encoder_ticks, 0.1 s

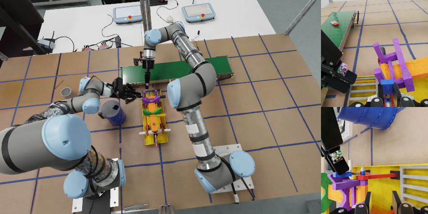R joints 106 -31 36 -44 -66 -80, 528 33 128, -79 18 -59, 60 2 -80, 32. L joints -82 -99 -127 -56 33 106, 453 80 164, 0 -86 -50, -100 0 -2, 17. Camera -36 -11 1019, 42 -3 -91, -11 -99 -2
3254,1695,2461,1548,1300,1137,32,1112,924,600,1417,2427,3253,17

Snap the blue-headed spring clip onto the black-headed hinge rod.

3254,1695,2461,1548,1300,1137,32,1112,919,599,1419,2428,3254,0
